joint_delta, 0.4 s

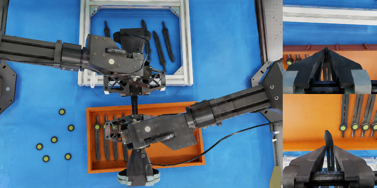R joints 17 29 -15 -6 78 -75, -118 -1 107, 12 -1 -99, -5 100 -1, 12. L joints -2 23 -6 0 73 -96, -15 8 105, 0 0 -100, 8 -100 0, 5. Camera -162 16 787, 19 -4 -98, 1 -100 4

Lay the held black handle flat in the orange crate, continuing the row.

R500500500500500500488 L501496499500505505526
